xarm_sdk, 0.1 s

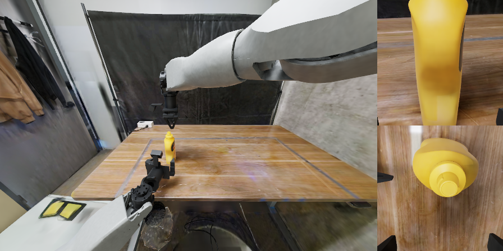R 647 150 251, 0 0 -100, 100 5 0, 71. L 560 186 87, 98 -12 -13, -12 -99 -1, 88. Base. Camera 149 60 483, 90 1 -44, 1 -100 0
right.set_servo_cartesian([647.4, 149.9, 250.6, 179.8, 0.2, 92.9])
right.set_gripper_position(669)
left.set_servo_cartesian([560.3, 186.0, 87.2, -177.3, -82.5, -9.9])
left.set_gripper_position(835)
base.move(0.0, 0.0, 0.0)

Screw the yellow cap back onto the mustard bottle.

finish()
